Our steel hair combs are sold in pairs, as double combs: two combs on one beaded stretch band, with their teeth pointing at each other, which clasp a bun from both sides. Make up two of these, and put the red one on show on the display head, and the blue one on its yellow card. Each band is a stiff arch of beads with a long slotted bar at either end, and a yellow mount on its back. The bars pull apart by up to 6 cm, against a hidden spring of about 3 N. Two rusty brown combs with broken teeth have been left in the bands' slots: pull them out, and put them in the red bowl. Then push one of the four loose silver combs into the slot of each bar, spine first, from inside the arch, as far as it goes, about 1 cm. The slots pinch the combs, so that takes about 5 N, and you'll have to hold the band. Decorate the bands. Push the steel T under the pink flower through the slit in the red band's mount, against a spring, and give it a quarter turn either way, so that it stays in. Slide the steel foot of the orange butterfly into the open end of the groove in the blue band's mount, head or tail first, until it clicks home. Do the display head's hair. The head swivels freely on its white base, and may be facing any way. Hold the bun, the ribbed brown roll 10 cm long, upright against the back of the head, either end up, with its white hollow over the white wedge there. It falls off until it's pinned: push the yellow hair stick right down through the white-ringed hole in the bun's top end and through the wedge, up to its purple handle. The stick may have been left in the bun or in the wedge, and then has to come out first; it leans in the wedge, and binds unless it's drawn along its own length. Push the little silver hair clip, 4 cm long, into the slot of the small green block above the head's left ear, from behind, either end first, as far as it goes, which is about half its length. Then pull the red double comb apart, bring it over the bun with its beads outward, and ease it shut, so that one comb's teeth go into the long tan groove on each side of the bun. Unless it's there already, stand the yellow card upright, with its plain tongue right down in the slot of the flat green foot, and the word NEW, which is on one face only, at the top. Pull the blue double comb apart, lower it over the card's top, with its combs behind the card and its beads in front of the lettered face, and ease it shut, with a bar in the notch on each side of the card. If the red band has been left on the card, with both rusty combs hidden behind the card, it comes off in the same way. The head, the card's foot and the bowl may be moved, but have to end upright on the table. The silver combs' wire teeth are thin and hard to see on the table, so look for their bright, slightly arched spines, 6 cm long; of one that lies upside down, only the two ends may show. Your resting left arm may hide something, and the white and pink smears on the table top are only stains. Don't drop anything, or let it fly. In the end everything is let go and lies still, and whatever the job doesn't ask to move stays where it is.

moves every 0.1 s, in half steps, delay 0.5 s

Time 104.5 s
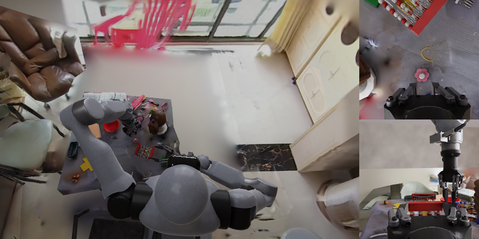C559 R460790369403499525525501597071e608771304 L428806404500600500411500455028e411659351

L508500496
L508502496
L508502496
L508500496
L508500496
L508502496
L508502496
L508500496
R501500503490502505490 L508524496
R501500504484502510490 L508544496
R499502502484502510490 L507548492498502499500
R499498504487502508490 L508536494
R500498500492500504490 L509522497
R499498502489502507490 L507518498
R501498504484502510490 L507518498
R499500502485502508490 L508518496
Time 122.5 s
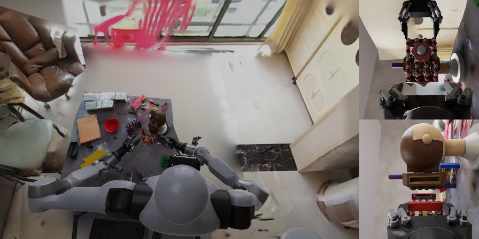C559 R465791394408500539499600499071e598779301 L444791401567500574499600501087e364722293

L502500501500500500468
R497500497 L500500500500500500477
L502500501500500500485
L502500501500500500485
L502500501500500500484
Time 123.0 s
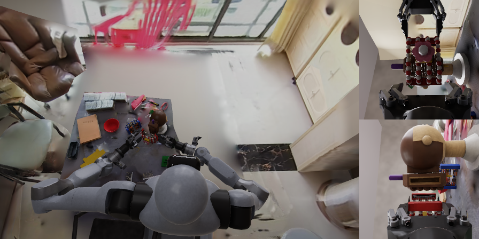C559 R466791394408499539499600500071e598778302 L446790403567499574499600502078e365726293

R511500499 L492500510
R521502501502500501490 L487500519
R527502502 L482498523
R516502501 L486498517
R513502500 L487500513502498501490
R515502501 L487500513
R516502501 L487500515
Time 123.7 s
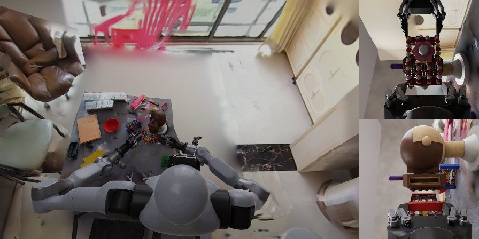C559 R467791394408499539499600500071e599778302 L446790405568499574499600502071e365726293

R516502501e515488505 L486500517
R516502501e517486506 L486500517
R515502501501500503490 L484498516
R508502501 L488498511
R504502499 L492500506
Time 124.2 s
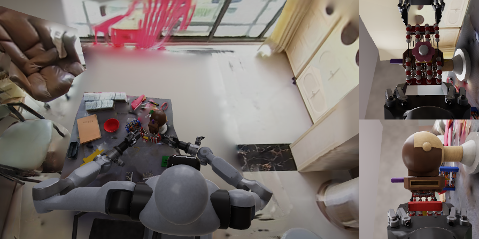C559 R471791395408499539499600501071e602776302 L444790407568499574499600502071e365728294

L494500504
L494500504
L496498505
L497498503
L497498503
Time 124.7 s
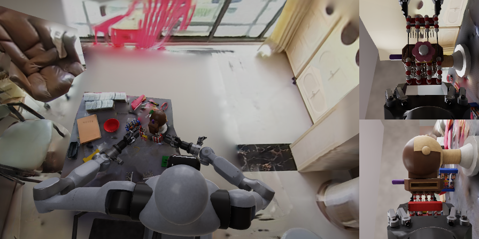C559 R473791395408498539498600501071e604775302 L442790409568499574498600503071e365728294

L497498503
L497498503
L497498503
L497498503
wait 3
R502500507 L498500506
R504498512500496500490 L497500510500496500490
R508498526 L503498522
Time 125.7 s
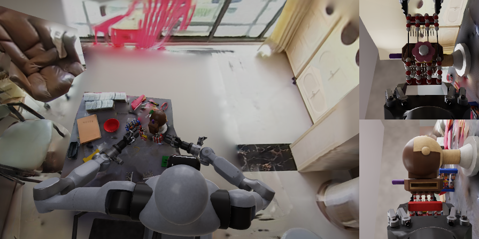C559 R474791395408498540498600501071e604774302 L442790410567499574498600503071e365729294

R512498535 L511498531
R513498538 L513498536
R512498535e505484531 L512496533
R507498523e508482528 L508496521
R496498511 L509498505
R489500507 L514502496
R482500509 L517502493
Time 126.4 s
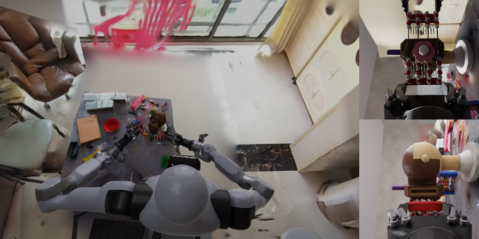C559 R476792400407498538498600501071e603774305 L443790415566499575499600502071e366732295

R482500509 L520502490
R483500507e498490520 L518502489
R485500506e499488521 L518502491
R485500506 L518502491
R485502506 L518504489
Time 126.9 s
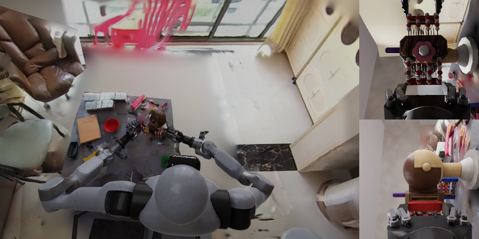C559 R476791404408497538498600501071e603772310 L445789418565499576499600502071e367735295

R488502504 L516504490
R493502502 L511502493
R495500503 L508502494
R496500501 L506502496
L506502496
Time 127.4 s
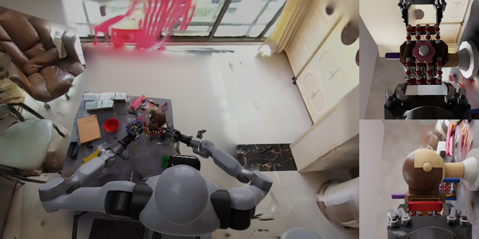C559 R473791405408497538497600501071e602771313 L448789417565499576499600503071e368735295

L506502496
L506502496
L506502496
L504502495
L503502497
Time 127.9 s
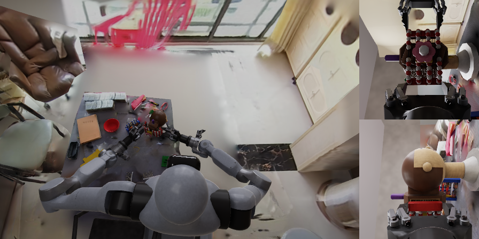C559 R472791406408497538498600501071e601771313 L449790416565499576499600502071e368736295

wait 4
R499500502500500500514 L501500498499502502514
R499500502500500500514 L501500498500502500514
R502500501500500500511 L500500500500500500511
hold
hold
hold
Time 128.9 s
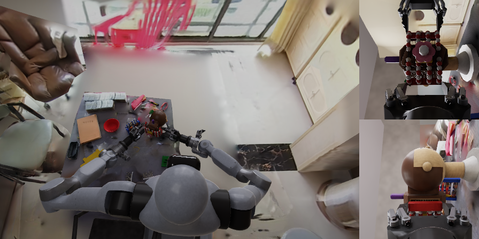C559 R472791406408497538498600501072e601771314 L450790416566499575499600503072e368736295

hold
R529504488 L480502477
R557504479 L460502455
R554508476508502494500 L450510452489498501500
R532502473515500492500 L457512458481498500500
R503498472527498490500 L460510468473498499500
R489502475534500486500 L461514477465496499500
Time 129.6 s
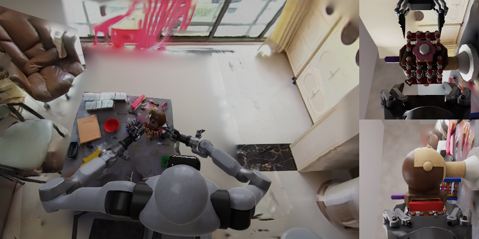C559 R473790405407497538497600501083e603771313 L448789414566498575499600503083e367732295

R480502472534498486460 L463514479460496500488
R480500470534498486460 L463514477460496500488
R483500475536500487463 L461514479462494500491
R481498475536498487482 L461514479462492500500
R482502473535498484493 L461514479464490501500
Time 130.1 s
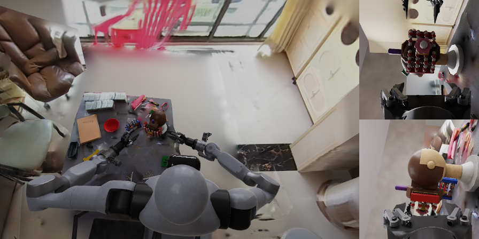C559 R480791399407498538506598520083e609768308 L436792406563513576500599484083e363714295

R482500473537498485500 L461514479464488501500
R483498475536500487500 L463514479463486503500
R483500475536500487500e499506491 L462512481465484503500
R481500475537498485500e497506491 L462510481467482504500
R482500477534500486500 L460512481467482504500
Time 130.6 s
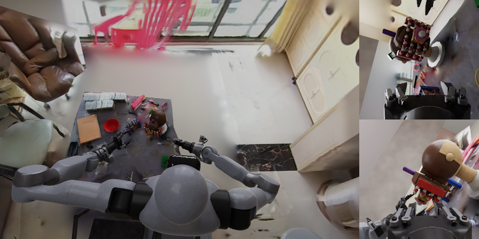C559 R475791392407499536518584551036e609768308 L425795402558539572503587451072e364692298

R480494479535500488500 L461510483467482504500
R480500472536498487500 L459510484467482504500
R481500475536498487500 L461510485467482504500
R483496480535498488500 L459510484469480505500
R485498482537498489500 L456508488469480505500
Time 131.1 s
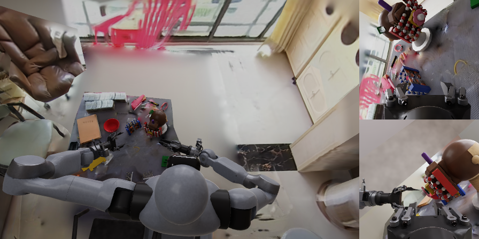C559 R471791387406499535528559576036e610768307 L414799396545563563512566426072e369677301

R485498480537498489500e494508494 L456510486469480505500
R485498482535498490500e494510494 L455508489472478508500e517478525
R486496485537498491500 L456510488472478508500e517482526
R486498485537498491500 L456510488472478510500
R486498485537496491500 L455510489472478510500
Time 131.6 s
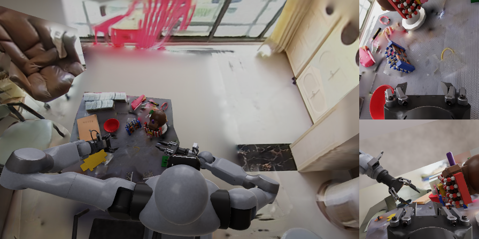C559 R467792381406499534532526591036e609768307 L403803391533582547525541412072e373668304

R488496486537496491500 L457508490473478510500
R490498491537496491500 L455510489473476510500
R490500491534496492500e490510497 L461510489475478511500
R492500493529496495500e491510495 L466508493482482511500
R495500496522498497500 L474506496485484508500
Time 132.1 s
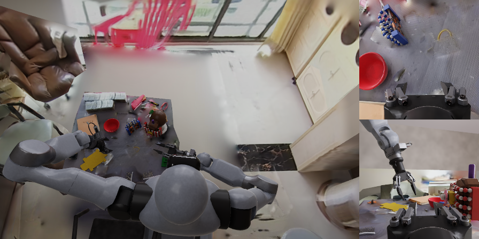C559 R463791377405497530530490595036e608769307 L392806386519594528542518411072e376664310

R498500499511500497500 L484504497492492504500
R498498499509498499500 L487502500494494504500
R496498499513498498500 L486502498492492506500
R497500501513498498500 L485502499492492504500
R498500499511498499500 L485502499494492504500
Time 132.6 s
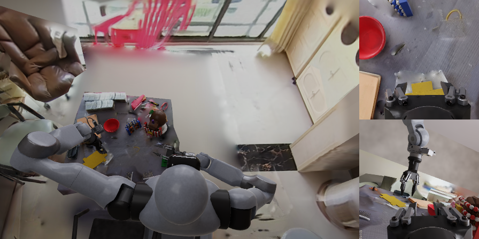C559 R461791374404496526526461589036e607770308 L383809383506599510558505419072e379664317

R498500499511498499500 L486502498494492506500
R497500497511498497500 L488502498492492504500
R496500499509500499500 L489502501495494503500
L493502502e515492518
Le514490515
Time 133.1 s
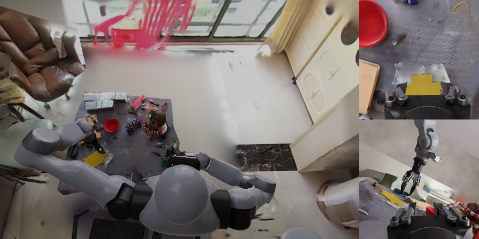C559 R461791374403495524524452585036e607770308 L379810382502600504563502422072e380665321

hold
hold
hold
hold
hold
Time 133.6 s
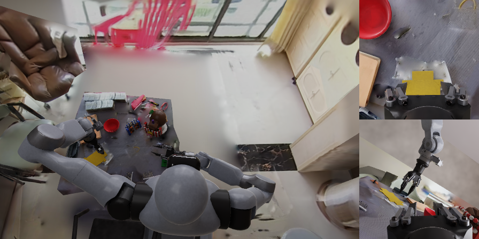C559 R461791374403494523523447582036e606770309 L378810381500600501566501425072e382665324

hold
R499500497509498497500 L500522500
R499500497518496495500 L498538499
R498498499518496497500 L501542496
R499498502515498499500 L502534501
R499498502511498497500 L501524503e505512518
R499498502513498498500 L501518503e507508517
R499498502516496497500 L498516499
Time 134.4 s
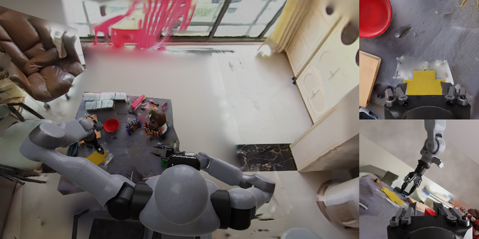C559 R460791373402494521520442579036e606770309 L377814381499600501566501425072e382666326

R499498504516496497500 L500516500
R501496504516498497500 L502514501
R501496504513498498500 L501512503
R501496503524496497500 L502512501
R499496504535494497500 L502512501
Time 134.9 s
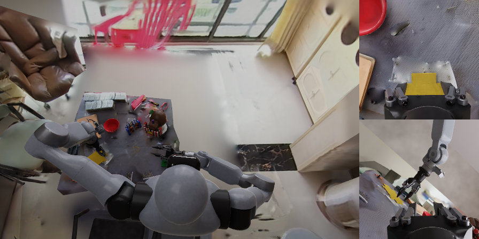C559 R460791372402494518517432571036e605770310 L377820381499600501566501425072e382670330

R500496506537492495500 L504508501500500500471
R501496509537492495500 L503502503500500500471
R503496509522496497500 L501500503500500500481
R501496509 L500500500500500500488
R501496504 L500498500500500500488
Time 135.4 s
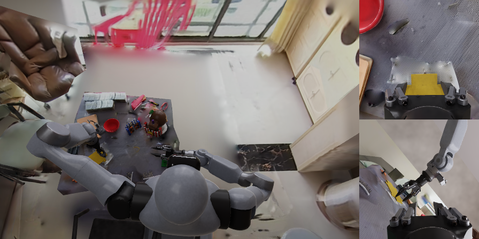C559 R459791371401494512512418556036e605770311 L377823381499600500566501425072e382672331

R501498504 L500498500500500500488
R501498504 L500500500
R501498504
R501496504
R501496504
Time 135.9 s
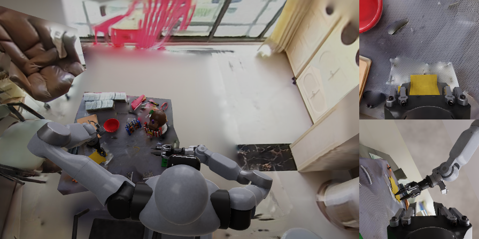C559 R459791372400494507508410542036e603770313 L377824381499600501566501425056e382673331

R501496503
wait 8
R500502500513496498500 L502470501
R500502500528492497500 L504440499500502500490
R499498504523494499500 L505442504
R497498503524494497500e501482530 L521456494500514500490
R496502499533492496500e503474537 L539462483500526500490
R498504499537490495500 L557468481501534498490
R500506500537490495500 L564476477501536498490
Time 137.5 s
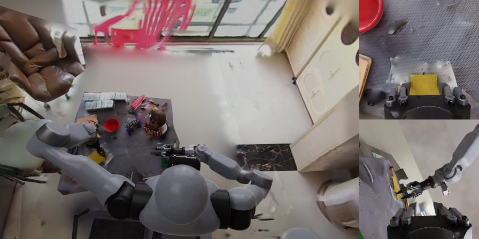C559 R460791372400495503505406532036e603769315 L378818381499600500566501425056e383670330

R498502499522494497500e503474530 L566480473498538499490
Re508470528 L568480474498538499490
R501506496 L567480476500538500490
R499504496 L569480476500538500490
L569480476501538498490
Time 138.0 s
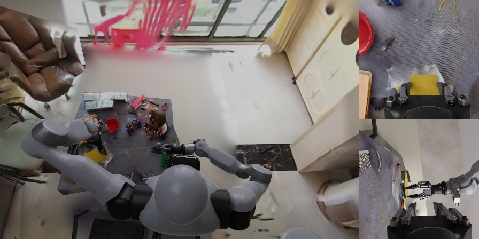C559 R459791372400498496502400507036e603766321 L386810379499600501550501413056e386660326

Re505474523 L568480478501540498490
Re506470527 L566480478500538500490e538468506
R503504499 L568478478500538500490e540468507
L567480476498540499490
L569480476498540499490
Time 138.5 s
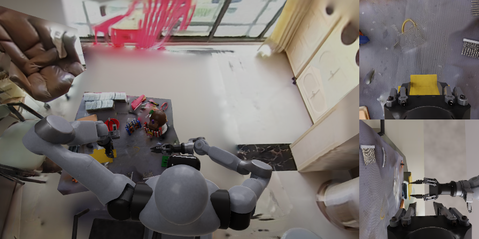C559 R459791372400500494500400501036e604761325 L404804372499600501513501401056e394651327

Re503480518 L567480476500538500490
Re504476520 L567478476501538498490
R501504498 L567478476501538498490
L566480478500540500490
L562482478500536500490
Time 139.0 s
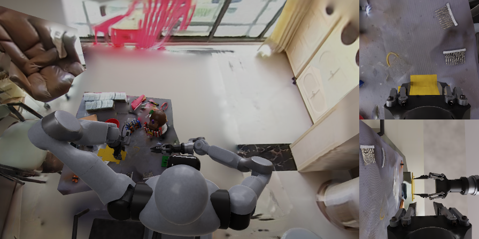C559 R459791372400499494501400501036e604758328 L418800368500600501481501402056e401645327

Re502484513 L553484480498530499490
Re501480517 L542486482498524499490
L522492490500514500490
L518494491500512500490
L521494492500512500490
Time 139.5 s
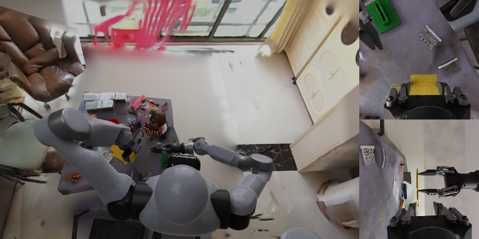C559 R459791372400499494501400501036e604755331 L436794362500600502446501416056e409640327

L521494492500512500490
Re499484515 L517494493500510500490
Re499480516 L513494492500508500490
L513494494500508500490
L513496492500508500490
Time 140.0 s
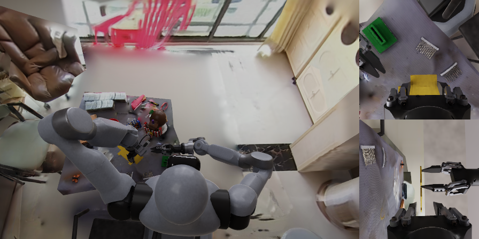C559 R459791372400499494500400501036e605752333 L443792359500600501434501425056e413637327

L513496494500508500490
L510496495498506499490
L505498497
Re499490508
Re499490508
